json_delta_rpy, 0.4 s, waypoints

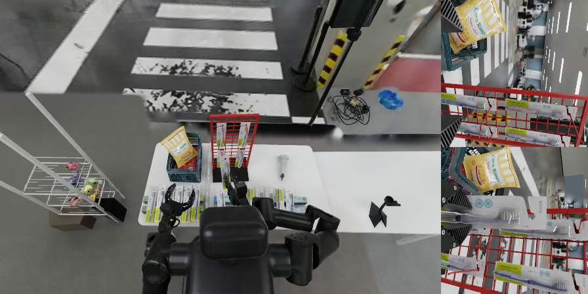R 426 -11 363, 91 30 -30, 31 -95 -2, 21. L 406 219 289, 95 -31 -2, -31 -95 7, 106. Camera -89 33 1429, 54 0 -84, 1 -100 1

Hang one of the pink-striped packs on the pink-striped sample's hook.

{"right": {"position": {"x": 48.4, "y": 12.8, "z": 77.5}, "rotation": {"roll": 2.4, "pitch": -10.2, "yaw": 1.2}, "grip": 0.14}}
